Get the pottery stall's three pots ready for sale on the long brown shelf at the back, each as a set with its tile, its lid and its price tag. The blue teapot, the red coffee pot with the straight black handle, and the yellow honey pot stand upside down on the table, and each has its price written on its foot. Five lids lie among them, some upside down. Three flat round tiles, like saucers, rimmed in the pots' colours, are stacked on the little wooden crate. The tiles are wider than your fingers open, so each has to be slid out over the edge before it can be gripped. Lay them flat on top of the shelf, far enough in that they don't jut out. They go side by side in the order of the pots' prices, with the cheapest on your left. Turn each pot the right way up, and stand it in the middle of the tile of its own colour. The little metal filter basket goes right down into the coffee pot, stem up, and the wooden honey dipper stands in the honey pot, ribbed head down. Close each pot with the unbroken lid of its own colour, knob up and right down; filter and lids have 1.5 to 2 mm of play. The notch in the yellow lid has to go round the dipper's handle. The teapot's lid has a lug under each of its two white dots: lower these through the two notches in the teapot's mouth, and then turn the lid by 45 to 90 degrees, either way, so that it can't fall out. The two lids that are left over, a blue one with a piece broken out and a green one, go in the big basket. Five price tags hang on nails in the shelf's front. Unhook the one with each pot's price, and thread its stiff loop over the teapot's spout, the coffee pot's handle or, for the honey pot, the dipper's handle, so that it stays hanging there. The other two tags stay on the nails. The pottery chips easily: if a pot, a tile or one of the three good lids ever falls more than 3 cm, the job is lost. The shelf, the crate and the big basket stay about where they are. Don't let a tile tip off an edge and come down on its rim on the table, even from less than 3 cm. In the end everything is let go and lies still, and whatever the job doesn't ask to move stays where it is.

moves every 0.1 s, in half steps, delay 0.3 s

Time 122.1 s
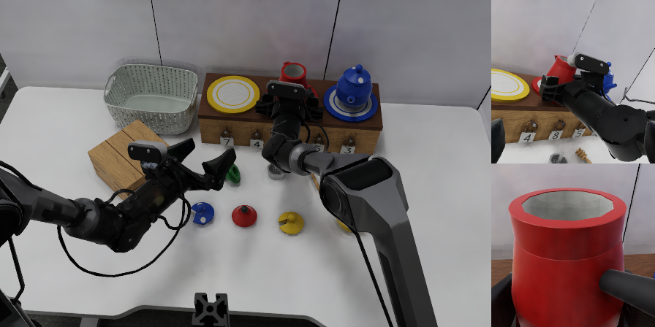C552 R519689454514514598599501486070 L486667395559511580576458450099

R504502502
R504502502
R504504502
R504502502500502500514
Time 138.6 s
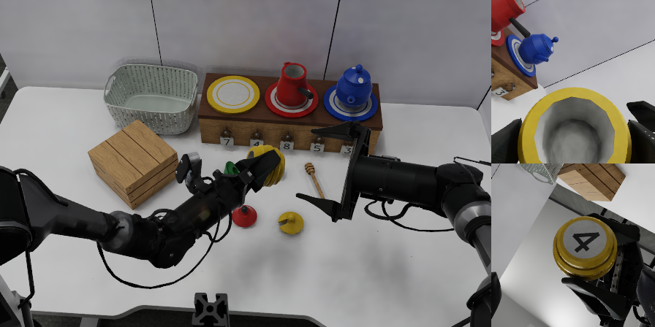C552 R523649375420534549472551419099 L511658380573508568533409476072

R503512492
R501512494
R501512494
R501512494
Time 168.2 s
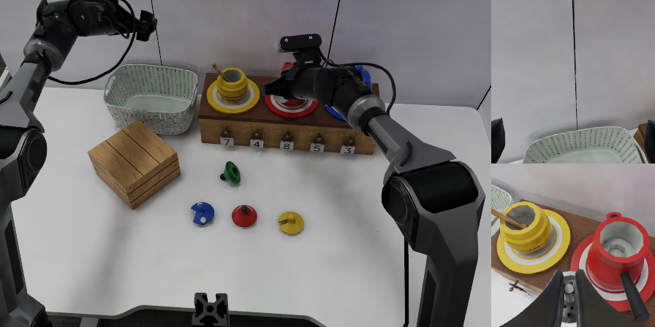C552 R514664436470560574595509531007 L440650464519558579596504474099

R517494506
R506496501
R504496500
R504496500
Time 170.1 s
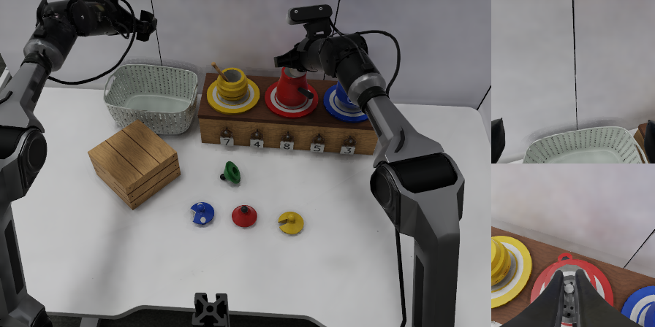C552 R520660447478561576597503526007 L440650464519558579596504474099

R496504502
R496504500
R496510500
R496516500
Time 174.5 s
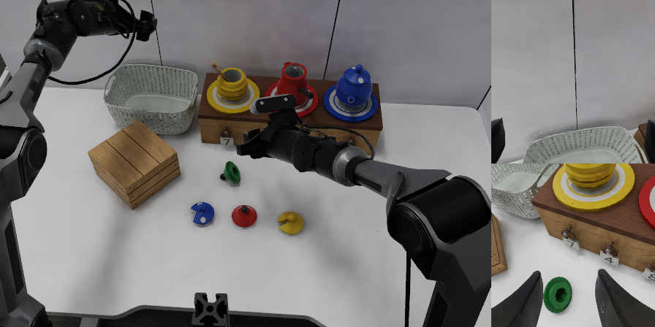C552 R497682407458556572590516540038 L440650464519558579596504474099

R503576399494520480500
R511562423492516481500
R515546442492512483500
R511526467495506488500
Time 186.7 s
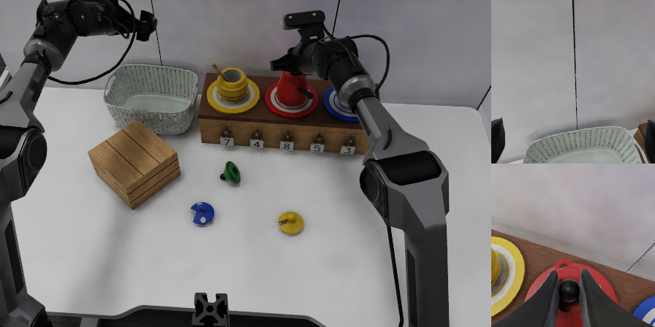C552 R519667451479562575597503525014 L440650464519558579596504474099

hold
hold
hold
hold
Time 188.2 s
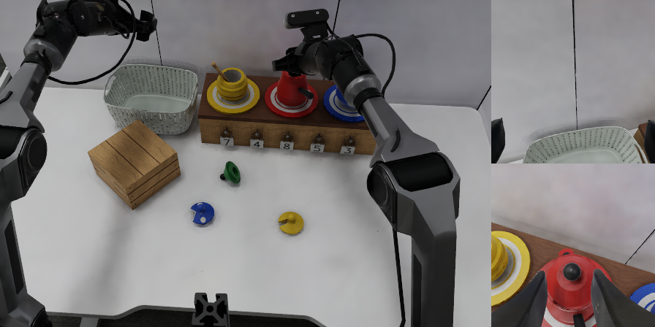C552 R519662445478563575597503526032 L440650464519558579596504474099

R413560388510500541500
R417572383515506533506
R429576382519510526506
R448580378522514516505
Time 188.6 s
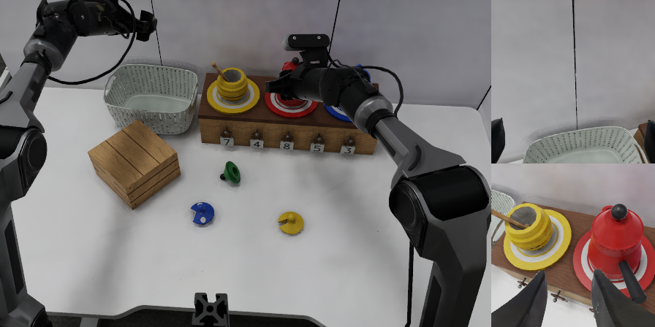C552 R511665428465558573594521528032 L440650464519558579596504474099

R466584375523516512500
R494586374522520502500
R516586374522520496500
R547588385519524484500
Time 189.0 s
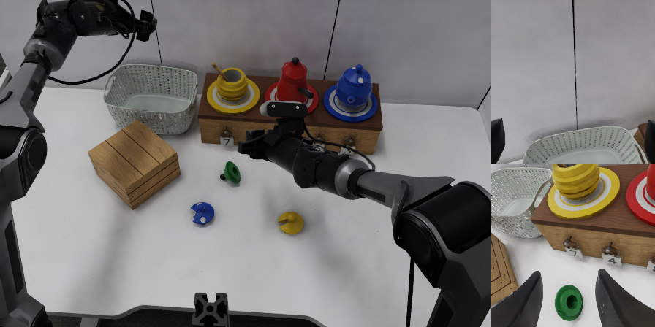C552 R498679405461547579591531527038 L440650464519558579596504474099

R572594395516528474500
R587586419511530469500
R596576437507532465500
R583556460503528472500
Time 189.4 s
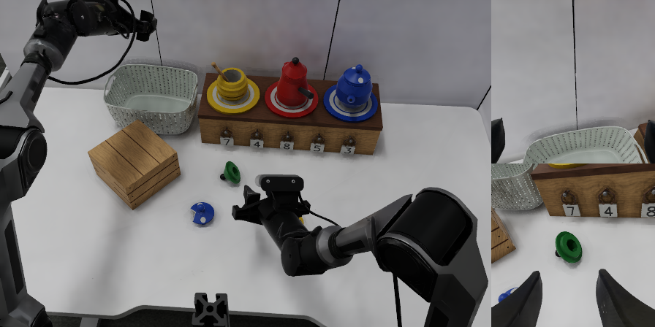C552 R499693384470539587595524522039 L440650464519558579596504474099

R568542473500524476500
R543526486499514486500
R526516494499508490500
R516510496499504494500
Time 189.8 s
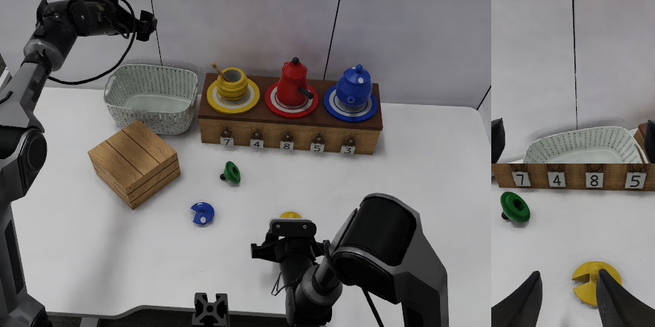C552 R512705374490538592599507508039 L440650464519558579596504474099

R512510497499502494500
R512510497
R512510497
R510508497
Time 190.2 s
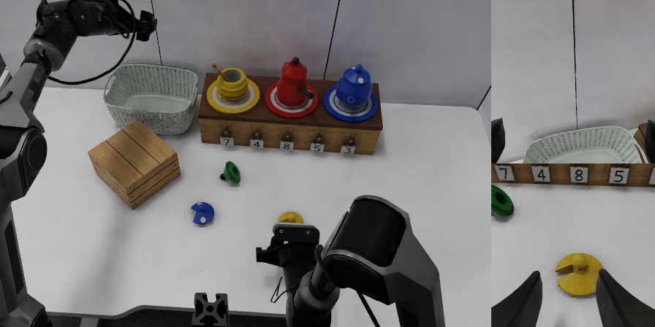C552 R515706373495539592600505504039 L440650464519558579596504474100

R506504499
R504502500
hold
hold
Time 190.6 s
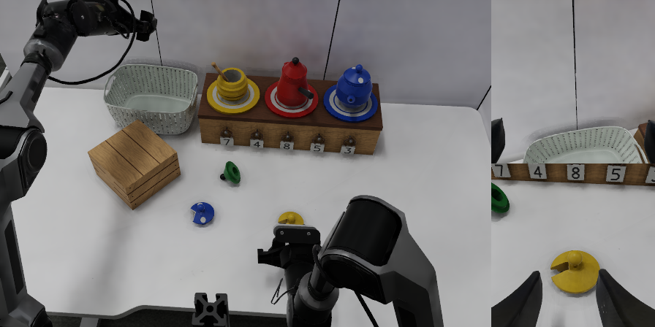C552 R516707373496539592600503503039 L440650464519558579596504474100

R501506514
R505510528
R504516540
R496514545
R490510541
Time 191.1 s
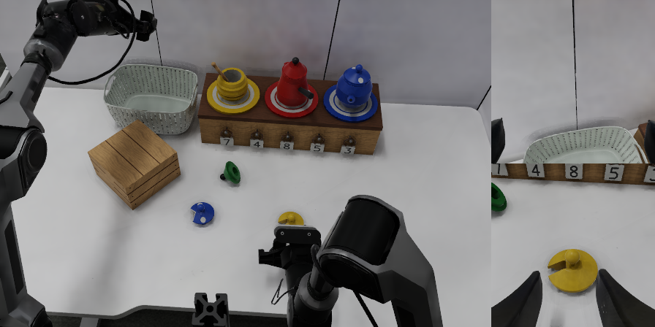C552 R517708374497539592600502503039 L440650464519558579596504474100

R489506531
R491504529
R490504525
R490502525
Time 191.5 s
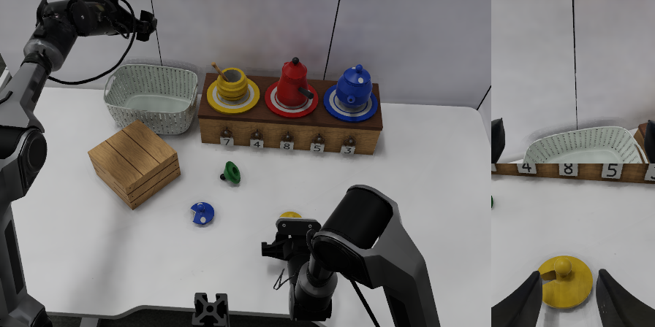C552 R518711379498540592600501502039 L440650464519558579596504474100

R490502525
R492502521
R492502519
R492504519
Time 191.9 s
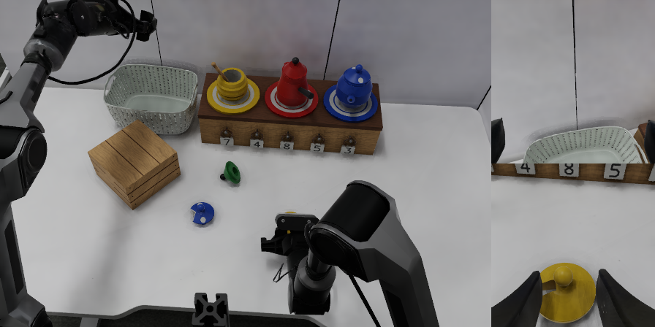C552 R518713382497540592600501502039 L440650464519558579596504474100

R492502517
R491500513
R493498509
R493498507
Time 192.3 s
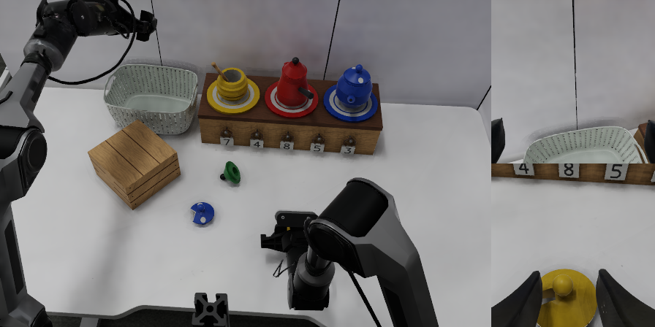C552 R518714384497540592600501502039 L440650464519558579596504474100

R493498507
R495498507
R496500502
hold
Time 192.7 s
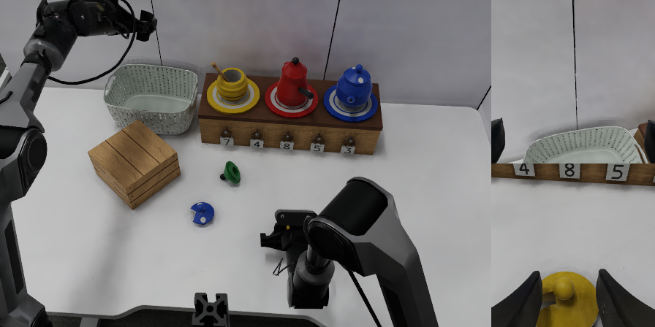C552 R517714385497539592600501503039 L440650464519558579596504474100

hold
hold
hold
hold
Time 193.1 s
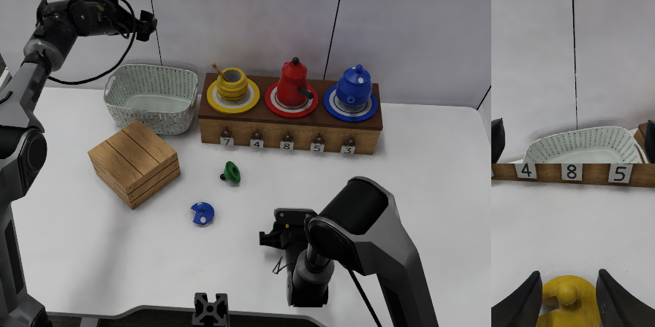C552 R517713386496539592600502503039 L440650464519558579596504474100

R500498500500500500461
R500498500500500500461
R500498500500500500476
R500500500500500500487
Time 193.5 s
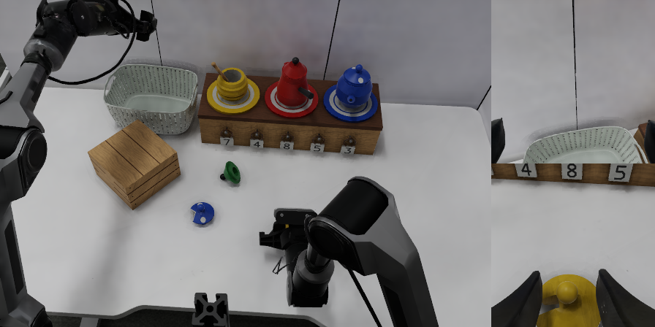C552 R517714385496539592600502503031 L440650464519558579596504474100

R496478502500502502487
R492456505500502502487
R483434528503492506490
R479424550503486512490
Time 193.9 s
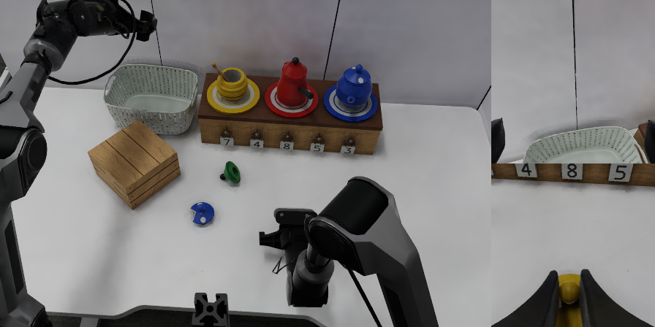C552 R517713385496540592600502503014 L440650464519558579596504474100

R463410578506472518490
R449400597510460519490
R440388606514452517490
R436382607513452513490
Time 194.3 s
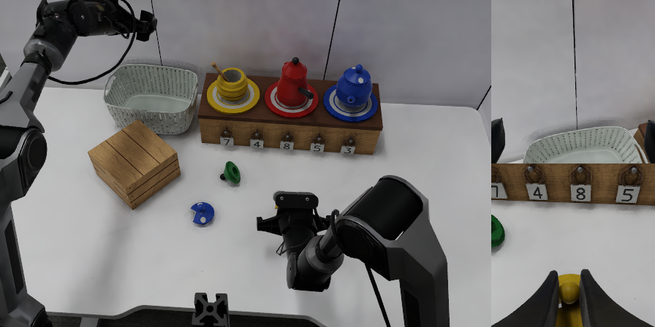C552 R513702392488539591599510509014 L440650464519558579596504474100

R436380609511456505490
R440384610508460499490
R448392613503474490490
R457406617500484484490
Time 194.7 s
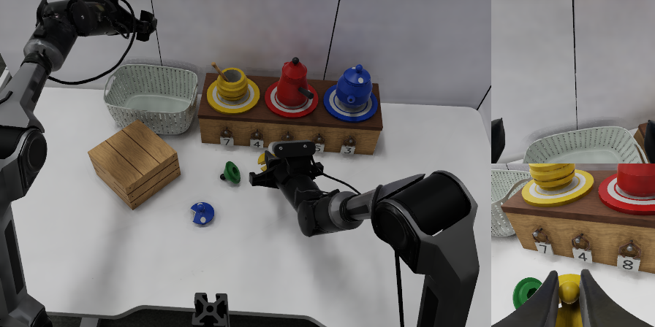C552 R503684410461531587592517535014 L440650464519558579596504474100

R464430606498498478490
R469446595496510478490
R474464569494514478490
R476476544495514484490
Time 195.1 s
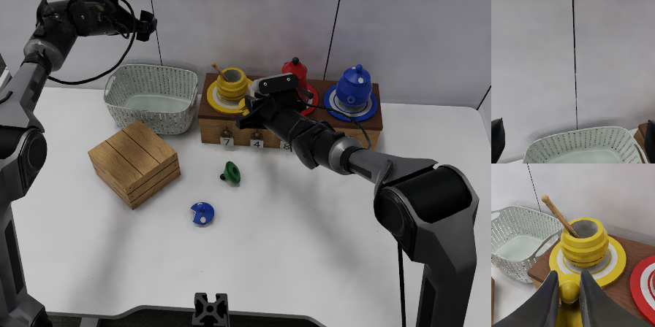C552 R495668428452531582588512546014 L440650464519558579596504474100

R482490520497508490490
R489496507
R494498501
R494496501
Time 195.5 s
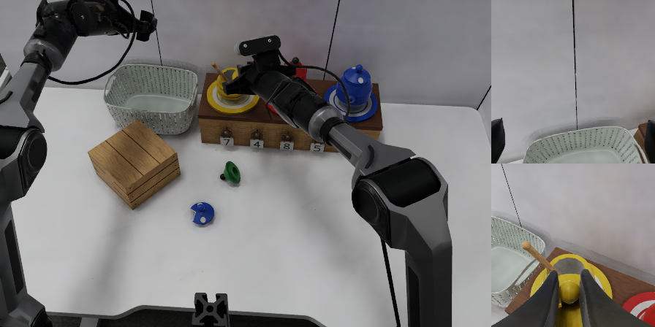C552 R491662441463538584592503539014 L440650464519558579596504474100

R494494499
R494494499
R494496499
R496496500
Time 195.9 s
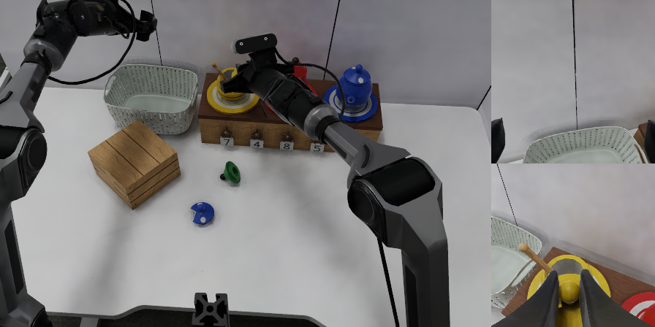C552 R491663441463539584592502539014 L440650464519558579596504474100

R498498500
hold
hold
hold
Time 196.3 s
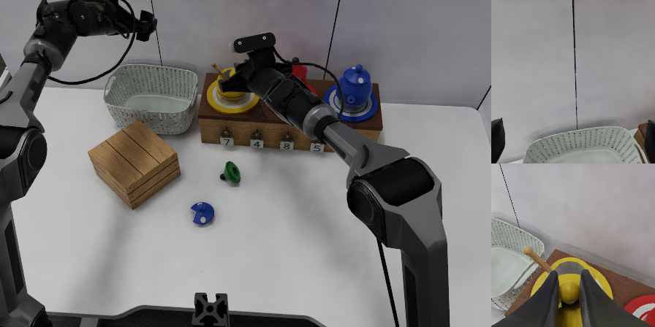C552 R491662441463539585592502539014 L440650464519558579596504474100

R497502508
R494502519498502500490
R487502535
R482502544498504500490
R481502550498504498490
R481504550498506498490
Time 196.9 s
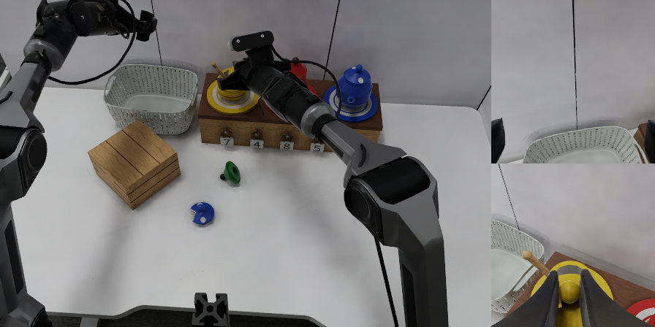C552 R490662443463539585592502539014 L440650464519558579596504474100

R482504540
R485504530
R491502515
R497500506
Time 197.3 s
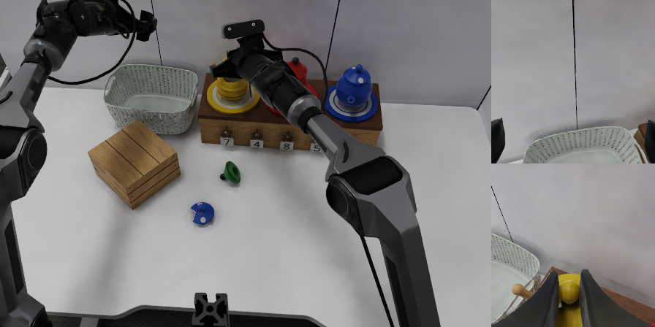C552 R486663452466539585593502537014 L440650464519558579596504474100

hold
R500496500
R500500500
R500506502
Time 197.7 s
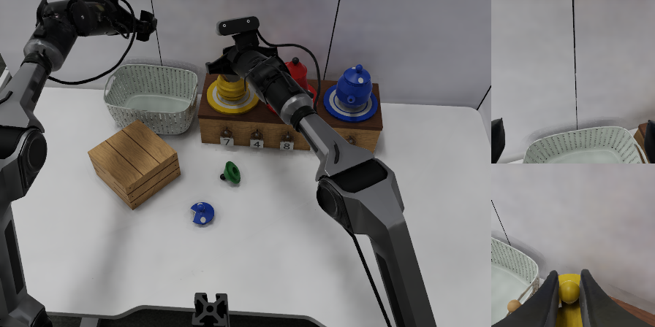C552 R485664455466540585593502536014 L440650464519558579596504474100

R502516502
R502522502
R502520502
R502516504
R504514504500502500490
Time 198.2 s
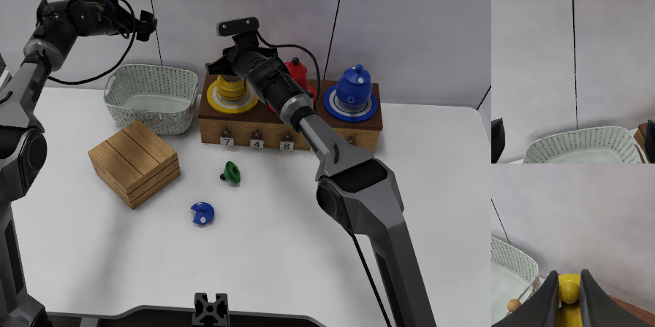C552 R485666454466541585593502536014 L440650464519558579596504474100

R504516504
R504516504
R502516502
R502518504
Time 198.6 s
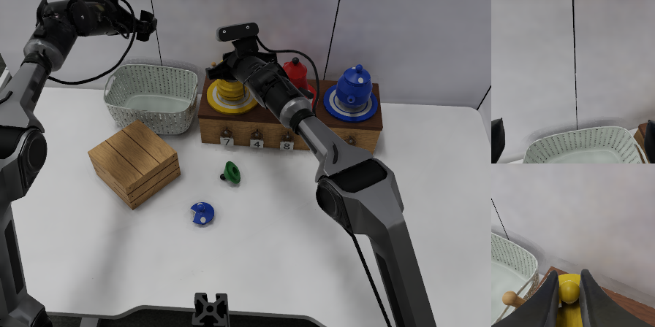C552 R485668454467541585593502536014 L440650464519558579596504474100

R502514504
R502508502
R502504502
R502502502
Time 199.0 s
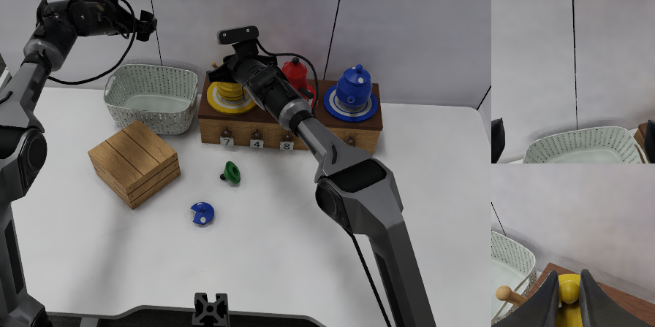C552 R485670455467542585594502535014 L440650464519558579596504474100

hold
hold
hold
hold
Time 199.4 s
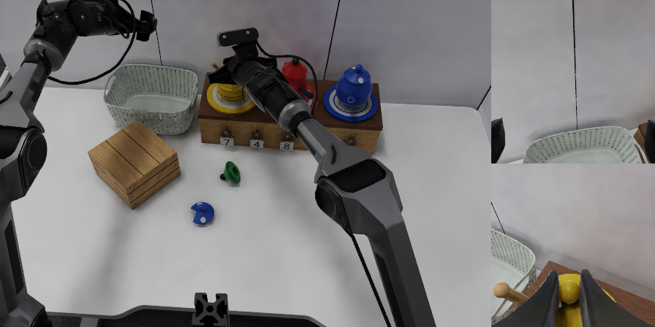C552 R485671455467542585594502535014 L440650464519558579596504474100

hold
hold
hold
R502500500
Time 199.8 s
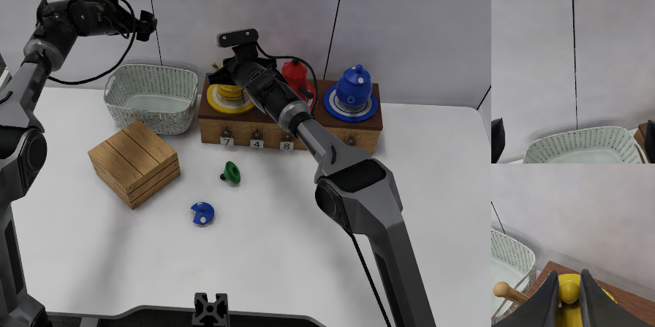C552 R485671455467541585593502536014 L440650464519558579596504474100

R502502502500498500490
R500506502
R500508500502496502490
R502514502
R504516502
R504508502
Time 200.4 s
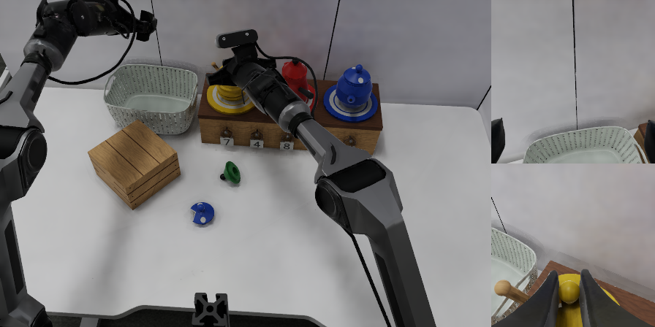C552 R484672454466541585593502537014 L440650464519558579596504474100

R506512501
R506512501
R506512501
R506512499
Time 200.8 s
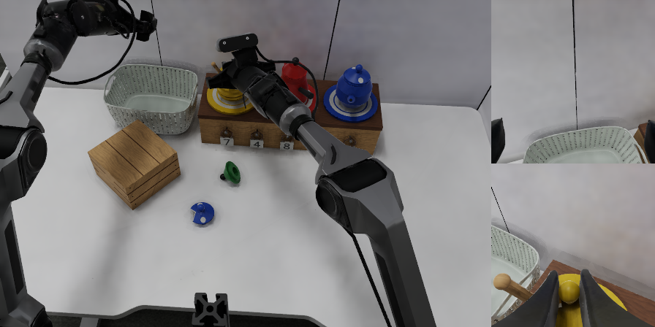C552 R484673455464539585592502538014 L440650464519558579596504474100

R506512499
R506510499
R506510499
R506510499
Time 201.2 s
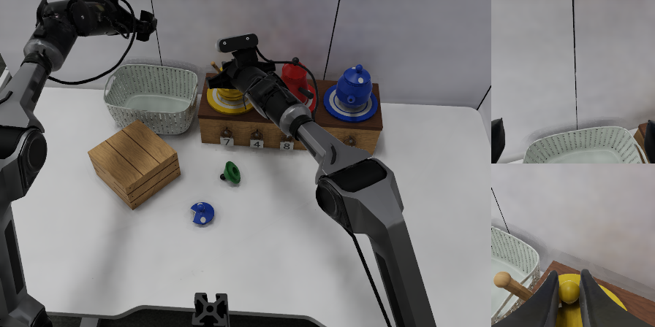C552 R484673455464539585592503538014 L440650464519558579596504474100

R506510499
R506510499
R506510499
R504508502
R504508502
R504508502
R504506502
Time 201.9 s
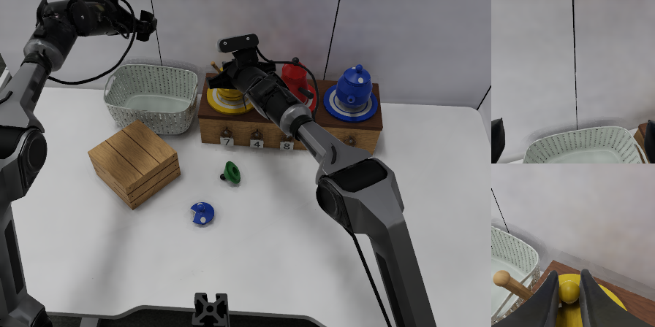C552 R484673454464539585592503538014 L440650464519558579596504474100

R502506500
R504506502
R504506502
R502506500
R502506500
R502504500
R502504500
R500504500
hold
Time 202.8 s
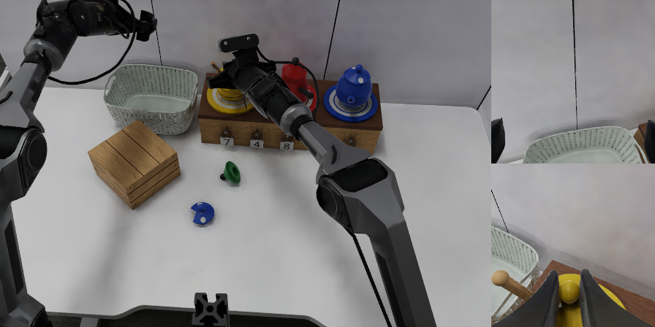C552 R484673455464539585593503538014 L440650464519558579596504474100

hold
R500502500498500500514
R500502500500500498508
R498500500500500500505
R490484501504498504500
R490484501
R492486501
R492486501
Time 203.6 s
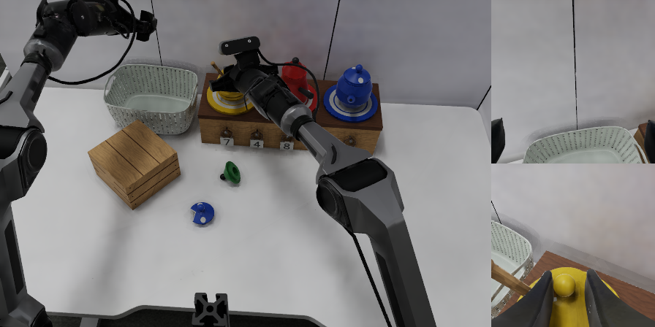C552 R486676454466542584593502537022 L440650464519558579596504474100

R492486499
R492486501
R494488501
R496488500
R498490500
R498492500
R500494500
R500494500
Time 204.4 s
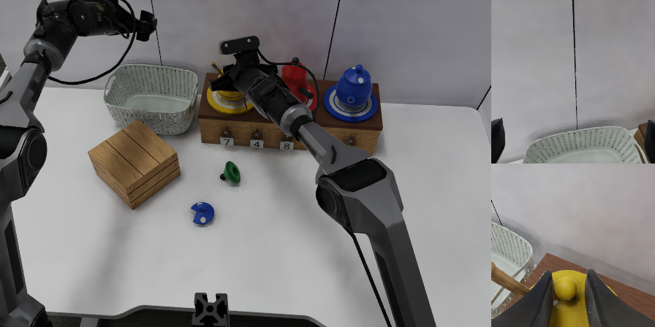C552 R485676455466542584593501537022 L440650464519558579596504474100

R500496500
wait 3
R504484480
R506472461
R524460454 L522510480498508504495
R534452453502502502500 L542522460497516510495
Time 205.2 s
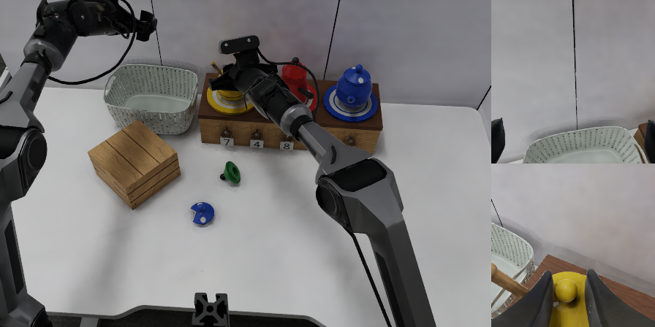C552 R485675455465541584593502537022 L440650464519558579596504474100

R559446462502506500500 L568540433494530517491
R578442473502510502500 L585548418494538521493
R593446481502514500500 L593564405492546523490
R599450487502514500500 L597578398490550525493
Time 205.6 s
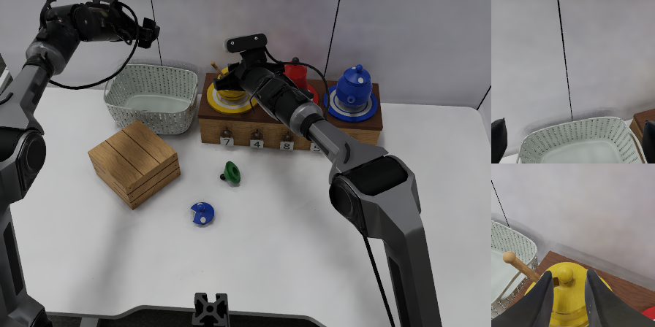C552 R490667447466540585593503536022 L445655458521562576594508467093

R579466488502512500500 L595592397488554525490
R559478488500508498500 L591600397488554523493
R531494491 L587606401488556521492
R516502495 L585610406490556521495
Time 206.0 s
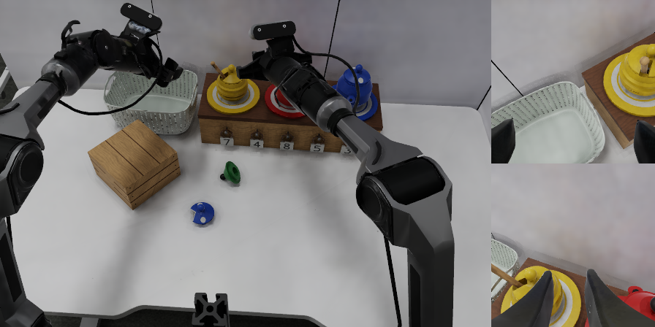C552 R502657445471538588595503530022 L458666443531570565582516445083

R508510497 L582614412490556521500
R506512497 L578624414488556521500
R508512497 L567618425488552519500
R508512497 L556610434490546517500
